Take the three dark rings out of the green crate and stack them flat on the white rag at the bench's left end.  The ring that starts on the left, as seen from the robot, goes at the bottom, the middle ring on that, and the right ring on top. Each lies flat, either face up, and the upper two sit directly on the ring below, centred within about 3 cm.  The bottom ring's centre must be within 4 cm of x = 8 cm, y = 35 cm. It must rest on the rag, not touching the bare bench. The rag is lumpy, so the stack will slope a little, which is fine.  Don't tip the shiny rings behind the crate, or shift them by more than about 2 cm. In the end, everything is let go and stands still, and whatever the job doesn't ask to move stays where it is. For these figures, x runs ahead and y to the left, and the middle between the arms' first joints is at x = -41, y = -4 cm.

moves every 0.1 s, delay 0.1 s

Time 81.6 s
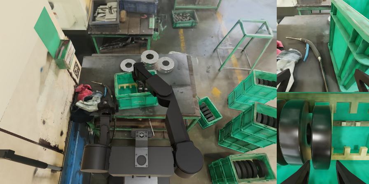C559 R501769430501600492401500487041e536697368 L447774394502536593600501498099e433787278

R502502499e498496500
R506500503502499497500
R503501501
R503502500
R503502500
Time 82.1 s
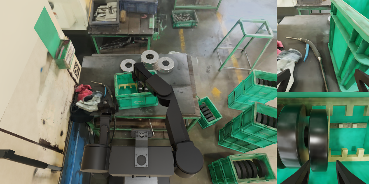C559 R500768429499600490401498488041e536697368 L447774394502536593600501498099e433787278

R504501502
R503501501
R503501501
R502501501
hold
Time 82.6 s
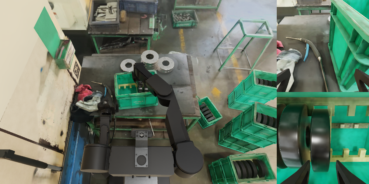C559 R501769429500600491401499487041e536697368 L447774394502536593600501498099e433787278

hold
hold
R500502498
R500504497
R500508493
R501512491
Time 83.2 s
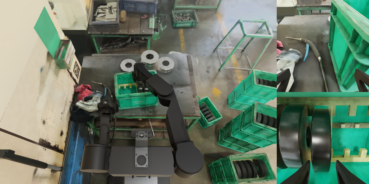C559 R501769429501600492401500488041e537697368 L447774394502536593600501498099e433787278

R500514491498498500500
R498515493497498500500e496505499
R497516494
R498516496
R497515496
